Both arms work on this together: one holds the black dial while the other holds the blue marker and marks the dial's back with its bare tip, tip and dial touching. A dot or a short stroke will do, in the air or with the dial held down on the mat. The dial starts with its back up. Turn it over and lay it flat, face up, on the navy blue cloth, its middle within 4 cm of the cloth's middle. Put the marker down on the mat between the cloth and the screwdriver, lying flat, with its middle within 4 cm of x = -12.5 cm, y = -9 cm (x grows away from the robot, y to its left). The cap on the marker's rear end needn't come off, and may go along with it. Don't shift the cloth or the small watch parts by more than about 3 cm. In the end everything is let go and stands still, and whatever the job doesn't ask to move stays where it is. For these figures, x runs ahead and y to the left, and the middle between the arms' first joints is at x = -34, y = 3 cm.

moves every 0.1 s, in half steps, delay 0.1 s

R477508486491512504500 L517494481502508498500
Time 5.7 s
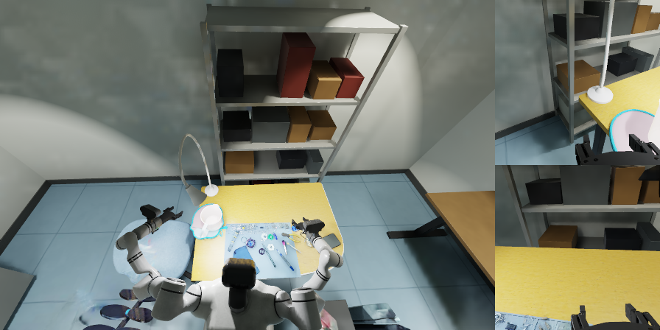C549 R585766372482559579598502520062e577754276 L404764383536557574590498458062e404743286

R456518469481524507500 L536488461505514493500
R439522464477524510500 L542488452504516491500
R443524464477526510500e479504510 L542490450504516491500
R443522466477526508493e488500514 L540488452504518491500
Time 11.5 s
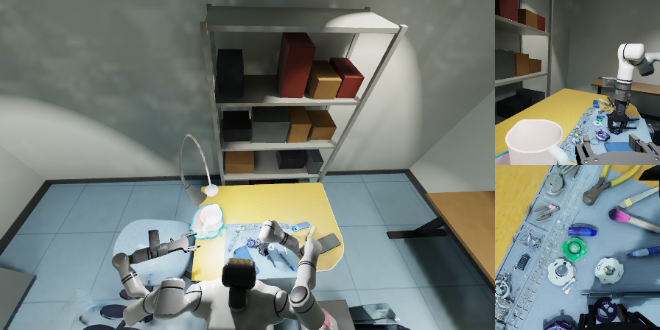C549 R532798336500600501550500413037e579727315 L446750336590523537540491409062e403744264

hold
R500484500506496509500 L529502493500502498500
R498466498509490519500 L558506485501506496500
R502466502509490519500 L562508485501506496500
R502468500511490518500 L561508487501506496500
R497462496514490522500 L567508486501506496500
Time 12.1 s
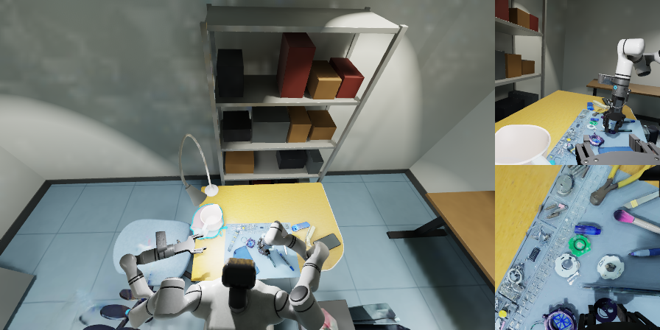C549 R531792335488599507555512418037e586727311 L456751333592521534537491407062e408747263

R499470496511492518500 L555506490501506496500
R497472494511492518500 L555506490503506495500
R490464490514488524500 L565506486503508495500
R496474491509492517500 L551504489501506496500
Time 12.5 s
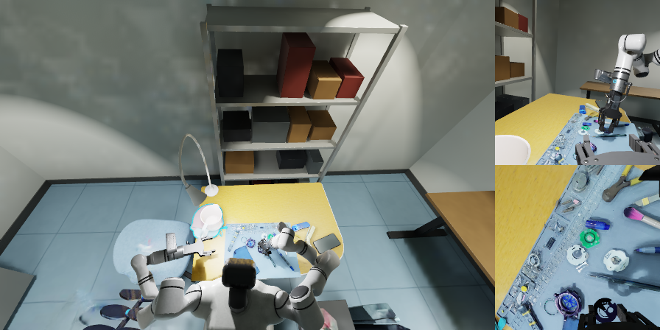C549 R529784334473595514559529424037e595728303 L468753330594519529531491405062e415751262

R496476491509492519500 L551504491501504496495e520508486
R486466488515486526500 L563506487503506495495e523508484
R494480491509494517500 L541504491
R494480491509494517500 L540502495502504498500
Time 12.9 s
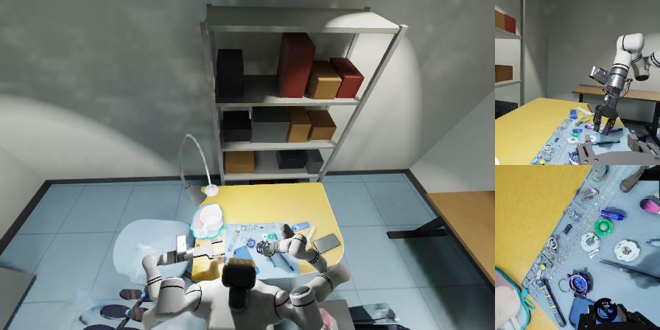C549 R527778332458589519560543432037e602730292 L479754328595516525527492404058e420753259

R486468488515486526500 L555504492502508498500
R489466484516486530500e512528408 L565502490503510495500e514504498
R489468486516488530500e502530408 L564502493505510495500e506502497
R485468486516488530500 L554502494503508495500
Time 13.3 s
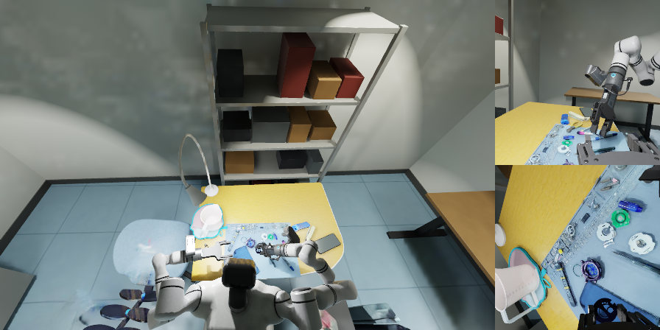C549 R525772330441577523558561445037e605734278 L490755326597513520521493402058e424755260

R488470488514488530500 L552500495503508495500
R488470488514488532500 L550498497503510495495
R488472488514488532500 L548498497503510495495e486498515
R488472490514488532500 L544498498503510493500e476494514
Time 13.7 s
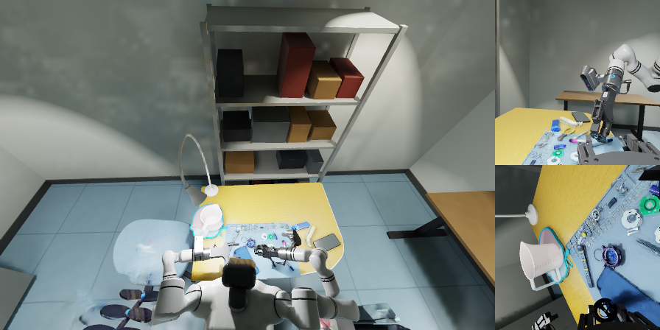C549 R522766327424560524549578460037e603738264 L501755324599509513514494401055e426756262

R488474492516486530500 L533500502503508495500
R493484493507492519500 L521500502
R495486495507492519500 L520496500502506498500
R495484495512488522500 L524498498502506498500e479494518
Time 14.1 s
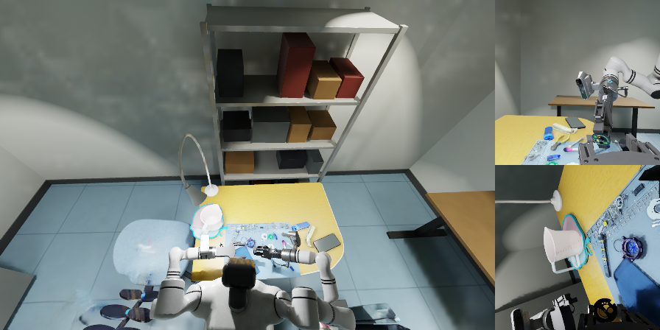C549 R520761325413544522537589472037e599742258 L507756324599506508508495400054e424755264

R495486495507492519500 L520498498504506497500e472492513
R493486495509492517500 L509502503502504498500
R495488495511492518500 L512500500502506498500
R495488495510490521504 L516498497502506498500
